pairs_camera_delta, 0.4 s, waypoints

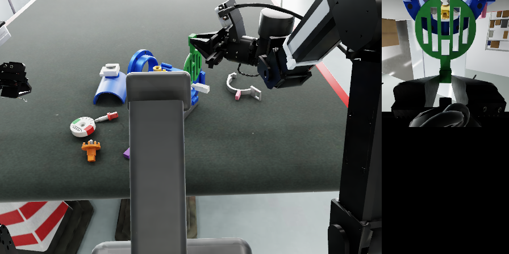R 11 -199 659, -88 -30 37, -48 58 -66, 20. L -340 -75 554, 16 16 97, -97 -14 18, 60. Camera 507, -1 -75 -66

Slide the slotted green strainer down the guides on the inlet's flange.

R: position x=+0 y=+13 z=+10 rotation rx=+0.2 ry=+0.1 rz=-0.1 grip=-20 | L: position x=+0 y=+0 z=+0 rotation rx=+0.1 ry=+0.0 rz=+0.1 grip=+1
